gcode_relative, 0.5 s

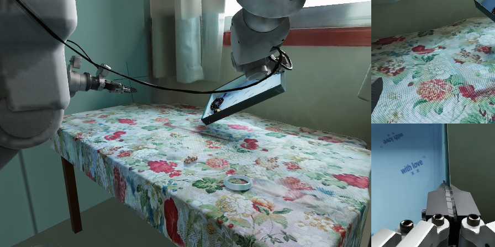R 751 -260 245, 97 9 -22, 19 -85 49, 2. L 425 219 163, 96 -12 -24, -13 -99 -3, 100. Camera -150 -669 327, 68 68 -29, 71 -71 0

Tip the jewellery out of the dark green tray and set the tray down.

T1 G91 G1 X-18.7 Y51.0 Z70.3 A-14.4 B-12.9 C9.0 S0.0
